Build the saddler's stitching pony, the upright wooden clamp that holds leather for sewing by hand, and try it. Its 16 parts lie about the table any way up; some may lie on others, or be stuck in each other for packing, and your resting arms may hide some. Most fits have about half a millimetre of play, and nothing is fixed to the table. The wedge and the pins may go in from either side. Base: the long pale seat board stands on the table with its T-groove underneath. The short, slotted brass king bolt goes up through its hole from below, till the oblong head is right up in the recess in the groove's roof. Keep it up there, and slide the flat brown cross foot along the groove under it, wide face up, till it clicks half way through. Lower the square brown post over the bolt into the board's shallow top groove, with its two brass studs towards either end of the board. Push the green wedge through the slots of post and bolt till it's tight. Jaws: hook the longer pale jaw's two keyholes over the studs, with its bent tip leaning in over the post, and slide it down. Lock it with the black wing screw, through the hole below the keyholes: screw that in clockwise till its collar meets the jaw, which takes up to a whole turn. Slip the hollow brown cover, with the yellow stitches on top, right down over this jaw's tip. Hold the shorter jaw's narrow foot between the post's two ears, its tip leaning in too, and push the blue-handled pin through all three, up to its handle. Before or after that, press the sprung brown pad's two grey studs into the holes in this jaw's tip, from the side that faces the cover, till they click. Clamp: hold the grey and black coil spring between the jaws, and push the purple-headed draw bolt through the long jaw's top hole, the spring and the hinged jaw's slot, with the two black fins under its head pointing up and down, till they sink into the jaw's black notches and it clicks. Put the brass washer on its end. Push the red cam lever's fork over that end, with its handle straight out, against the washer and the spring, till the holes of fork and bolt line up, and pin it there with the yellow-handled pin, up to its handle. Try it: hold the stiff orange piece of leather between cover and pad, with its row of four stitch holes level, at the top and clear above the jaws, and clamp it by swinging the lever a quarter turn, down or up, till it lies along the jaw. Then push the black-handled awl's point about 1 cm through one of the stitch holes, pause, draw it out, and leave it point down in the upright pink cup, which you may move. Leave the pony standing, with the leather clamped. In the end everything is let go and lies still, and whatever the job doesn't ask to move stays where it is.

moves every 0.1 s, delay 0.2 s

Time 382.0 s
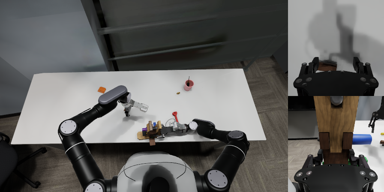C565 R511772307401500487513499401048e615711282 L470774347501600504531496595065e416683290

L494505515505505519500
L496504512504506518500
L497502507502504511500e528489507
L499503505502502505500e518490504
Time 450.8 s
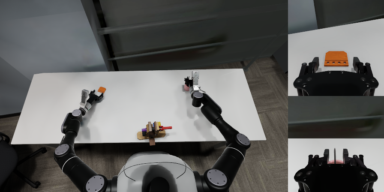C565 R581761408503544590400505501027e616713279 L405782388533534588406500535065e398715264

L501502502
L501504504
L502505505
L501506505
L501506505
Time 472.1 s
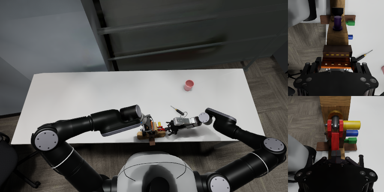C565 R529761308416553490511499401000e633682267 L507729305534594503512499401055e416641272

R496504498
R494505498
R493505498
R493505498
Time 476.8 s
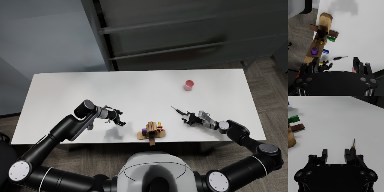C565 R567777338417533545452499412033e635691262 L461732318557581509541481411065e383671244

R508512510499508499500 L466512511496490498500e495519489
R504513511499506499500 L466512511496490498500e496518492
R504509506500503499500 L468511512495488499500
R502504501 L472510510495488500500
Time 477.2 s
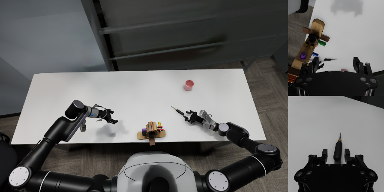C565 R569781343423534554443499418033e634693263 L448737322558580513552476418065e382676240

R502501499 L477507508496490500500
L482506505497493499500
L485505505497493500500
L488505504497494500500
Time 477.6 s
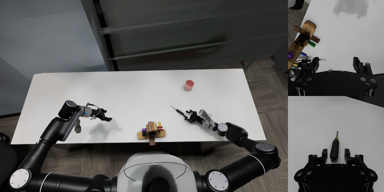C565 R570782343423534554443500418033e634693264 L440739325557581516561472426065e381678238

L490503503497495500500
L491503502497495501500
L492503502498495501500
L493502502498496500500
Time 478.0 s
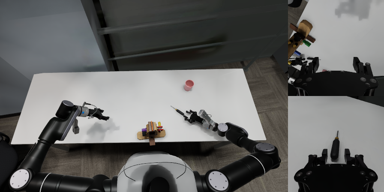C565 R570782343423535554443500418033e634693263 L435741326555582517567470432065e381679238

L492502502498496500500
L494502502498497500500
L497501501
hold
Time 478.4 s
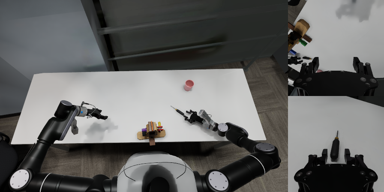C565 R570782343423535554443500418033e634693263 L433741327554582518570469436065e381679238

hold
hold
R496505504
R493509506
R492509505
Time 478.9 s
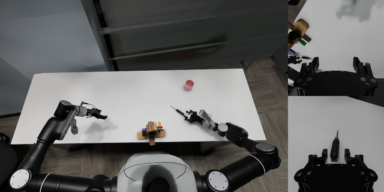C565 R570782344423535554443500418033e633694264 L433741327554582518570468436065e381679238

R494507504
R495506504
R494505504
R494505504
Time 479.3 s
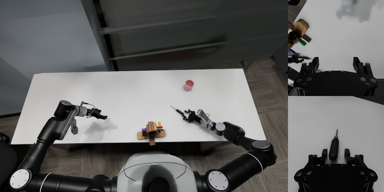C565 R567786345423535554443500418033e631696267 L433741327554582518570468436065e381679238

R494505504
R495505504
R497503503
R498501502500501501467
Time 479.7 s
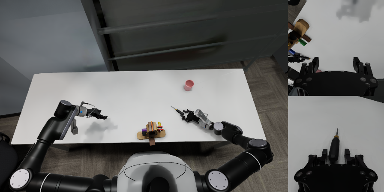C565 R565788347423535554443500418033e630697269 L433741327554582518570468436065e381679238

R498499501500501501467
R498499500500500501479
R498499500499500500483
R499500501500500500483
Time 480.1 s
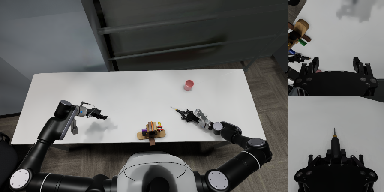C565 R565788347423535554442500418018e630698269 L433741327554582518570468436065e381679238

R499499501500500500483
hold
hold
hold
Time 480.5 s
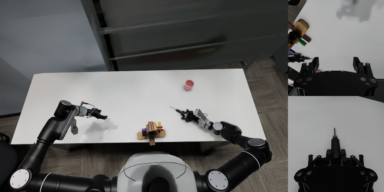C565 R565788347423535554442499418018e630698269 L433741327554582518570468436065e381679238

hold
R500491499
R500482498
R499472497
R498467494
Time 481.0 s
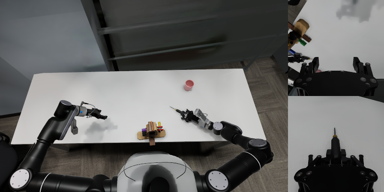C565 R565785346423535554442499418018e631696267 L433741327554582518570468436065e381679238

R498478496
R499491500
hold
hold
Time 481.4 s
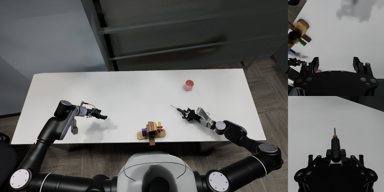C565 R565777345423535554442499418018e635690261 L433741327554582518570468436065e381679238

hold
R506480502498497501490
R511459504496494503490
R514443508495492504490
R512441506494490504490
R509438502494489505490
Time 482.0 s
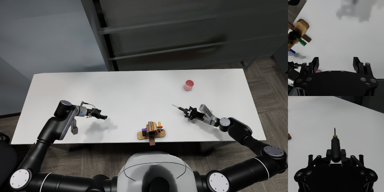C565 R568765345418536544450491414018e636687258 L433741327554582518570468436065e381679238

R505438497493488505490
R496441488492487505490
R489444483492486506490
R482459479492488506490
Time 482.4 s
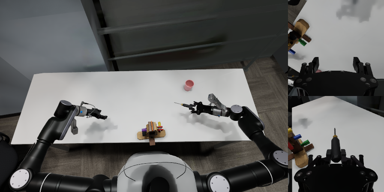C565 R568739340408534521470475408018e638682254 L433741327554582518570468436065e381679238

R479473479493490504490
R477481475494490504490
R485487484497493503490
R483493484496494503490
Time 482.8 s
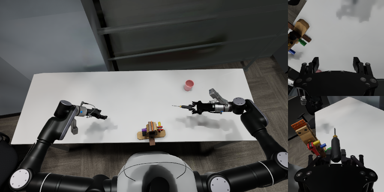C565 R561728331405530505484465408018e638681254 L433741327554582518570468436065e381679238

R477495478494493503490e500505501
R471496473494491504490e499506502
R481498481496494503490
R480501482495494502490
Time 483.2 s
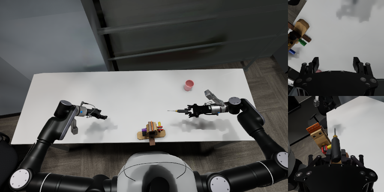C565 R554726324404527495494459409018e638682255 L433741327554582518570468436065e381679238

R476503479495493503490
R474504478495493503490
R486504487497496502490
R489504490497497501490
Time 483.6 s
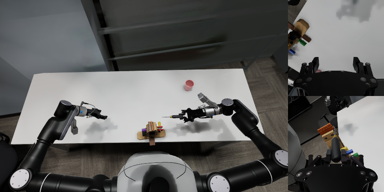C565 R545726316404523485503454411018e637683257 L433741327554582518570468436065e381679238

R488505489497497501490
R486505488497497501490
R489504491
R492503494
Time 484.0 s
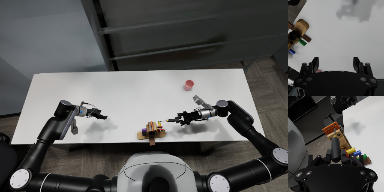C565 R540728312404521480507451413018e637683258 L433741327554582518570468436065e381679238

R493502496
R493501497
R492501497
R492502497
